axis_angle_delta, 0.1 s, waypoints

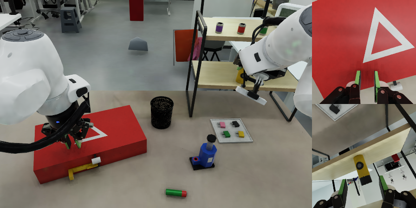R 528 -299 248, 73 -8 -67, 32 92 24, 66. L 351 243 93, 13 -2 -99, 6 -100 3, 24. Camera -83 26 582, 79 -4 -61, -2 -100 3

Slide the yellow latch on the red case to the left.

right position: 0.1 -0.2 0.3; rotation: -0.70 -0.16 0.69 8.6
left position: -2.6 0.3 -0.2; rotation: 0.01 0.54 0.84 8.3; gripper: 2.4
